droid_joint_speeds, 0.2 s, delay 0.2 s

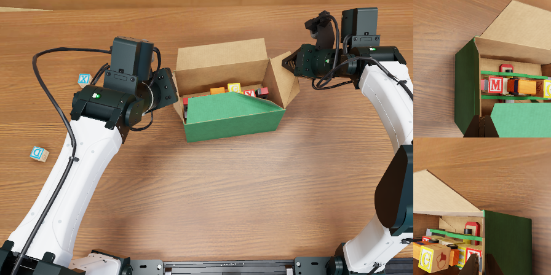R joints 1 108 84 -35 -36 10, 462 -148 173, 43 59 -69, 16 -80 -58, 3. L joints -15 85 76 -45 3 -32, 374 132 231, 55 -22 -81, 15 -92 35, 0. Camera 37 37 882, 33 1 -94, -2 -100 -1

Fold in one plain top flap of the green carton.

[0.00, 0.00, 0.00, 0.00, 0.00, 0.00, 1.00, -0.08, 0.24, -0.08, 0.26, -0.02, -0.03, 1.00]
